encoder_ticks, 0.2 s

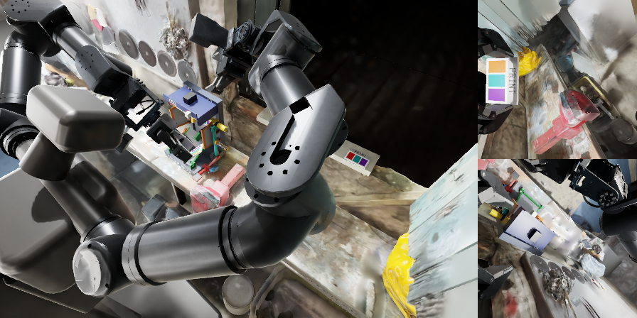R joints 43 -137 -62 -102 -66 -2 53, 433 -10 437, 2 75 -67, 76 42 50, 84. L joints 58 131 70 -143 -25 -11 -28, 278 -57 288, 19 -74 -64, 63 59 -50, 69. Camera 12 -461 824, 48 41 -77, 65 -76 0
2543,495,1343,893,1300,2023,2657,84,2708,3538,2844,424,1760,1926,1732,69

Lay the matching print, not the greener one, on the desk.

2543,495,1343,893,1300,2023,2657,85,2714,3489,2784,391,1680,1941,1656,54
